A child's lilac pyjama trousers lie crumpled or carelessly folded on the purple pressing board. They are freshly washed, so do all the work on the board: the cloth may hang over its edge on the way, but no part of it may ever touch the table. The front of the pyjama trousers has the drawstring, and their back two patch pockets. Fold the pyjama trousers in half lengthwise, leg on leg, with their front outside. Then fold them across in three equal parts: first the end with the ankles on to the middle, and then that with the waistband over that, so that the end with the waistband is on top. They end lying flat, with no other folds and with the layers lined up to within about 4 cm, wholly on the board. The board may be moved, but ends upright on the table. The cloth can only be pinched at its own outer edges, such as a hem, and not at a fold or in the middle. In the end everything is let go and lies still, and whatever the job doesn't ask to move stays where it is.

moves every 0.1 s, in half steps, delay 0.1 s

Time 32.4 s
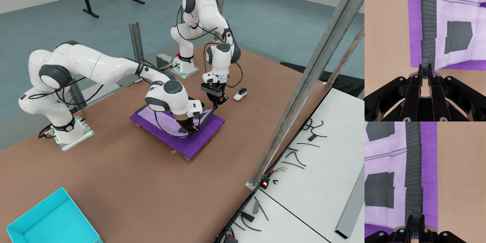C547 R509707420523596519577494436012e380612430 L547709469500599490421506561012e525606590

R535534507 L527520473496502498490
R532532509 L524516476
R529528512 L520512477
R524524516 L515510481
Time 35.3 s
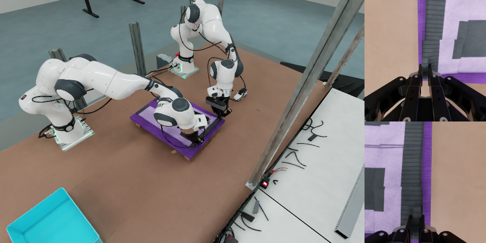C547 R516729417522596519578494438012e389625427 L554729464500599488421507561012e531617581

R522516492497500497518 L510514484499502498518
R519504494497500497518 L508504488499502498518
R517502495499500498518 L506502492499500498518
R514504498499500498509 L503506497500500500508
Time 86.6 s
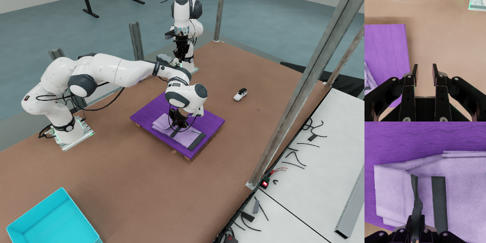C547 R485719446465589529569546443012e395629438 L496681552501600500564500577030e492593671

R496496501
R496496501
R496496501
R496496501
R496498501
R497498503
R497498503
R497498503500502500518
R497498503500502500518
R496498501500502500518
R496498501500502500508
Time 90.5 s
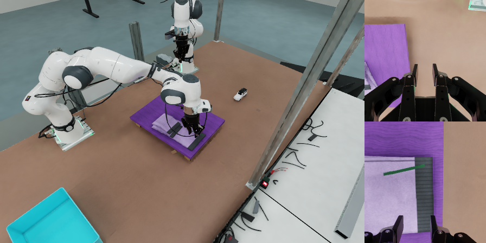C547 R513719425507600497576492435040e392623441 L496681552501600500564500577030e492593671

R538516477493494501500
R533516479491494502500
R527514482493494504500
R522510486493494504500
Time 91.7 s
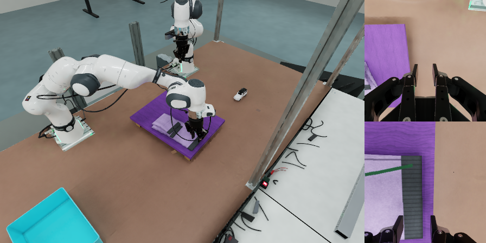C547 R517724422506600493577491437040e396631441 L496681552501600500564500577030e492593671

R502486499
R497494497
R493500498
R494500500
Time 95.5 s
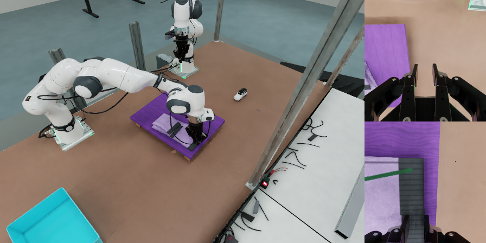C547 R518733423507600493578490438022e398634441 L496681552501600500564500577030e492593671

R508510501
R508508501
R508508501
R508508501
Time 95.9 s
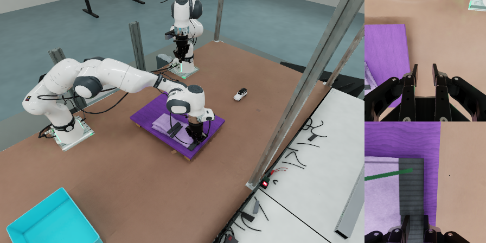C547 R518733423507600493578490438022e398634441 L496681552501600500564500577030e492593671

R508508501
R506508500
R503506500
R501506502500500500478
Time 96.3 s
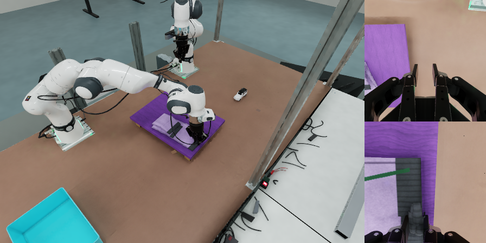C547 R519733422508600494578490439022e398635441 L496681552501600500564500577030e492593671

R498506501498500501478
R497506503498500501479
R496508501498500501488
R496506501498500501488
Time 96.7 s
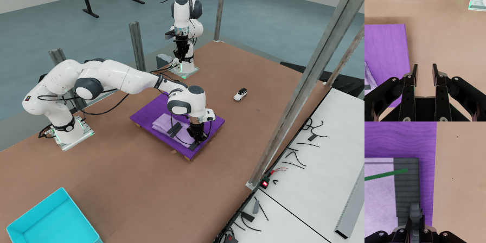C547 R519733422508600494578490439012e398636441 L496681552501600500564500577030e492593671

R496506501498500501488
R496506501
R496506501
R496506501
R496506501
R496506501
R496506501
R496506501
R496506501
R496506501
R496506501
R496506501
R496506501
R496506501
R496506501
R496506501
R496506501
R496506501
R487462509489500491490
R476420515479500479490
R457380530471502467490
R426348540467504465490
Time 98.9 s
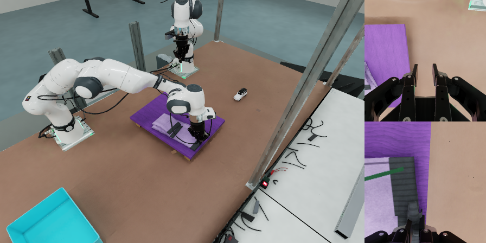C547 R523731423515598490578481441012e397632442 L496681552501600500564500577030e492593671

R413368531476506479490
R390372532477508477490
R383378531476508473490
R374384541473508466490
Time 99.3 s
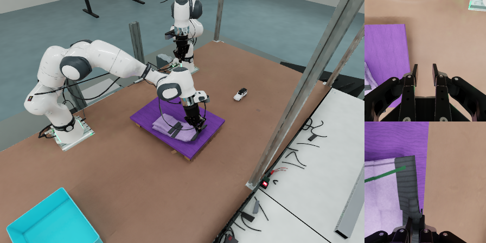C547 R519714430530592476575462445012e386615449 L496681552501600500564500577030e492593671

R384414535482506476490
R375418546485506476490
R377430541487506476490
R378438543486506472490
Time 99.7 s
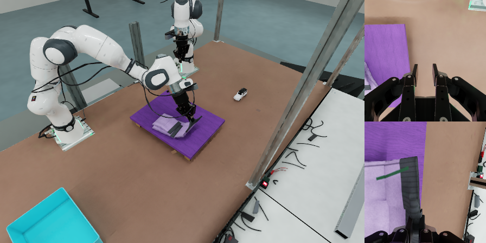C547 R510702437542583463568444452012e373602455 L496681552501600500564500577030e492593671

R374448547488506474490
R372462551489506475490
R371472550490506477490
R371480547490506477490
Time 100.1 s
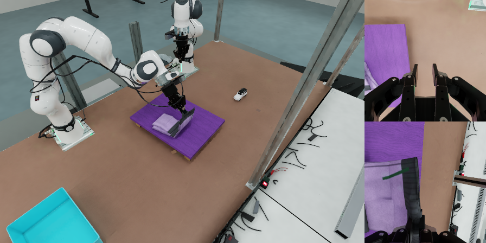C547 R499696447553572456559431459012e362595458 L496681552501600500564500577030e492593671

R372492543487506476490
R375504543487506476490
R377512541487506476490
R382522542492506478490
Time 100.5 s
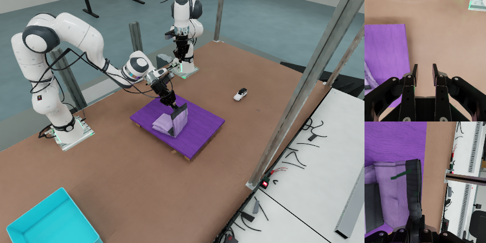C547 R488697456561561449551421466012e355592459 L496681552501600500564500577030e492593671

R388530537493504480490
R393534533494504484490
R402544525497504487490
R412552518499504490490
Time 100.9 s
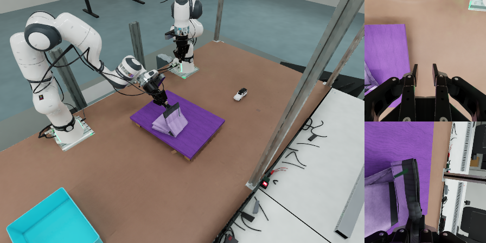C547 R476704465565553446544415470012e353591462 L496681552501600500564500577030e492593671

R430542505501504492490
R443546499500504494490
R451546495500504494490
R454544496
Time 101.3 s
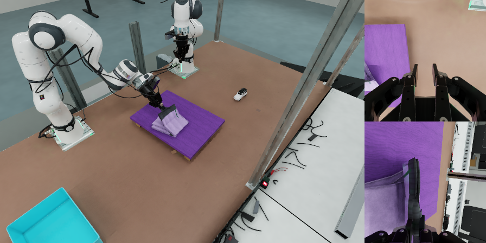C547 R470712469566551445542414471012e354592465 L496681552501600500564500577030e492593671

R458530494
R459526493
R461520492
R461520492
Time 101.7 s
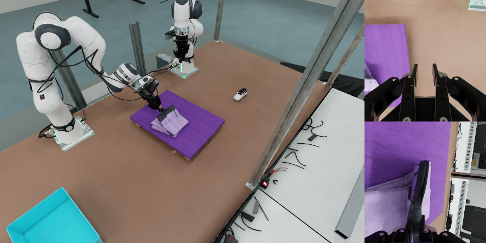C547 R468718470567550445542414472012e357594468 L496681552501600500564500577030e492593671

R461522492
R460522490
R460522490
R461518489
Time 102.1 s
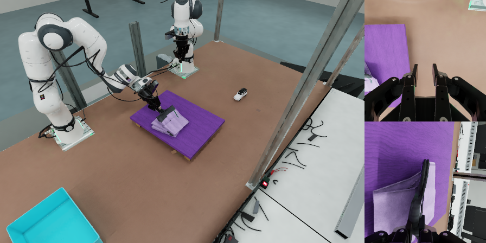C547 R467721471567550445542414471012e359595469 L496681552501600500564500577030e492593671

R464514489
R465506488
R468500485
R470496484
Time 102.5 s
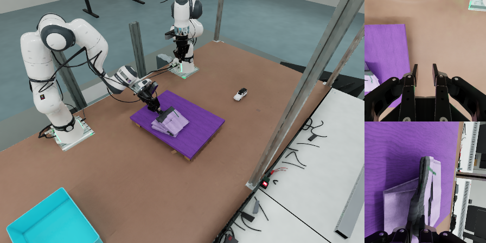C547 R466724472566551445542414471012e360596470 L496681552501600500564500577030e492593671

R470494484
R470494484
R470494484
R471494485
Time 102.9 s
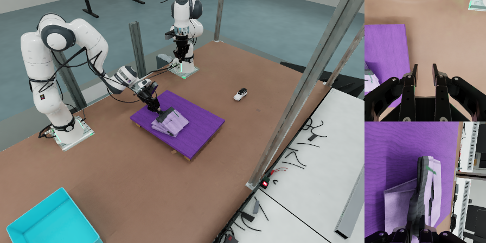C547 R465724472567550445541414471012e360596470 L496681552501600500564500577030e492593671

R475492487
R484488490
R491488492
R496488495
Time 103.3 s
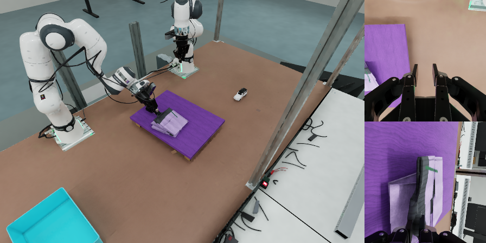C547 R462724470567549444540413471012e359595470 L496681552501600500564500577030e492593671

R502494499
hold
R503502503
R503506503
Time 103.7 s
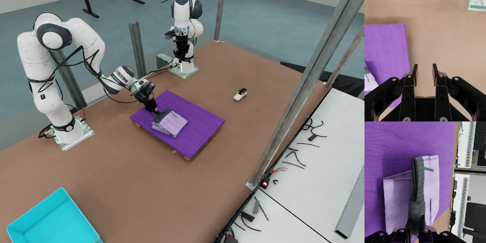C547 R461722470567549444539413470012e357594469 L496681552501600500564500577030e492593671

R503506503
R503506503
R504504502
R504504502
R503504500
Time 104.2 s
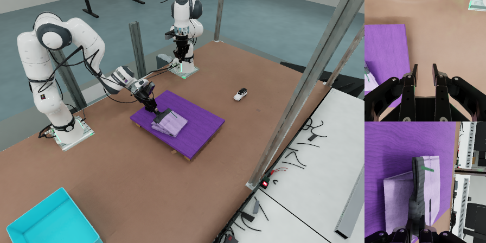C547 R461723470567550445539413470012e357594469 L496681552501600500564500577030e492593671

R503504500
R503504500
R503502500500500503518
R503502500500500503518
R503502500498500501518
R504502499500500500509
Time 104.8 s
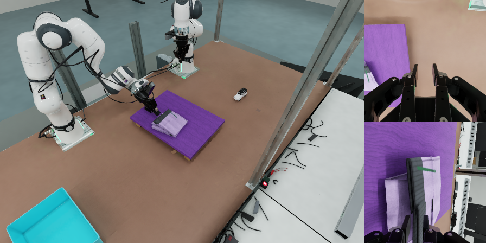C547 R461723470567550445540413470026e357594469 L496681552501600500564500577030e492593671

R504502499
R504502499
R503502500
R503502500
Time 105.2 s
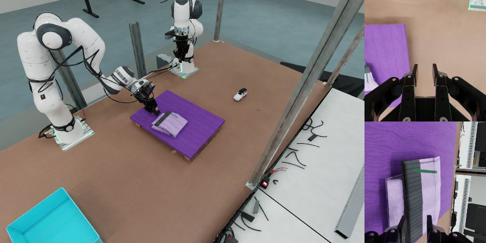C547 R461723470567550445540413470030e357594469 L496681552501600500564500577030e492593671

R503502500
hold
hold
R485484510501500502500
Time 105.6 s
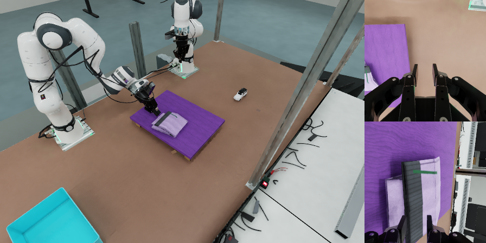C547 R462723470567550445540413470030e357594469 L496681552501600500564500577030e492593671

R467468523503500503500
R464448508512500514500
R461426489523500523500
R463408461532500530500
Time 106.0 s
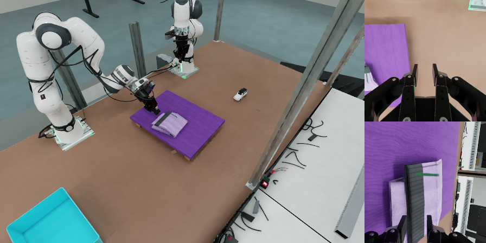C547 R461722472565554446544416469030e355593467 L496681552501600500564500577030e492593671

R462398438535500533500
R458398428537500534500
R453406435537500534500
R453414443537498534500
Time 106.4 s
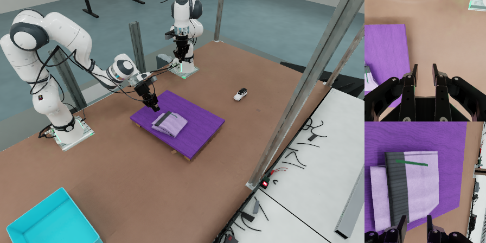C547 R461709464554572457558431456030e343588456 L496681552501600500564500577030e492593671

R454422450537498534500
R458426455540498534500
R460428458540498534500
R464426459539496535500
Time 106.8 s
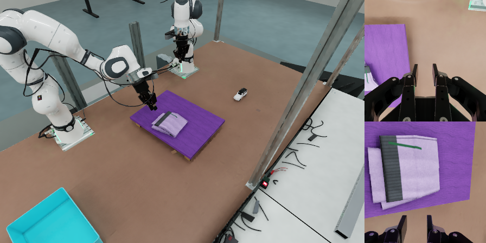C547 R458697454539588472569452445030e331586448 L496681552501600500564500577030e492593671

R468422464537496536500
R469422471539496538500
R472422474539496538500
R478444493529498527500
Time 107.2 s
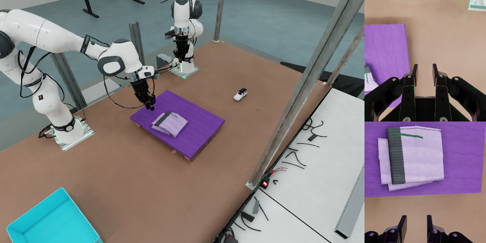C547 R455686443523597489576475439030e326586442 L496681552501600500564500577030e492593671

R482466510520498517500
R487490527512498511500
R485504534508498509500
R486506533507498508500
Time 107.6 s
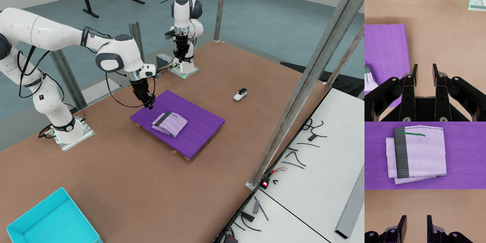C547 R455680440517599497577485438030e326586441 L496681552501600500564500577030e492593671

R485506529507498508500
R490502522505498506500
R494500511
hold
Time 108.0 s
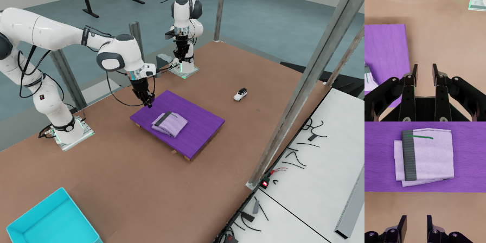C547 R453681443514599499578489438030e327586441 L496681552501600500564500577030e492593671

hold
hold
hold
hold
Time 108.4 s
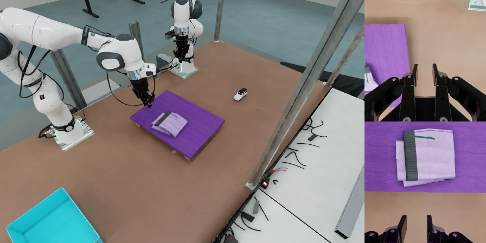C547 R453681443513599500578489438030e327586441 L496681552500600500564500577030e492593671

hold
hold
hold
hold
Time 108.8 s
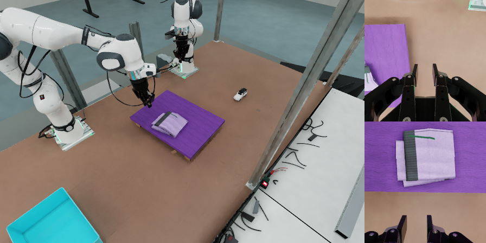C547 R453681443513599500578489439030e327586441 L496681552500600500564500577030e492593671

hold
hold
hold
hold
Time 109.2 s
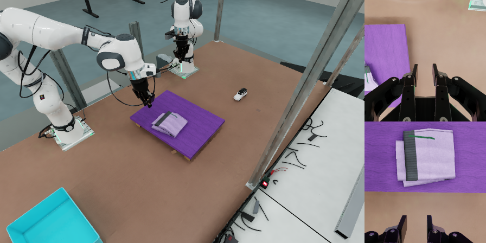C547 R453681443513599500578489439030e327586441 L496681552500600500564500577030e492593671

hold
hold
hold
hold
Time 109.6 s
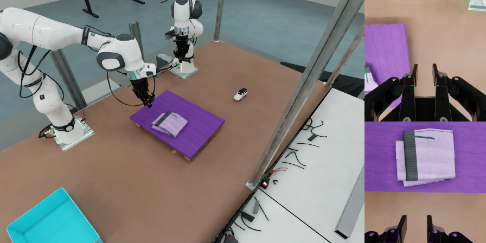C547 R453681443513599500578489439030e327586441 L496681552500600500564500577030e492593671

done
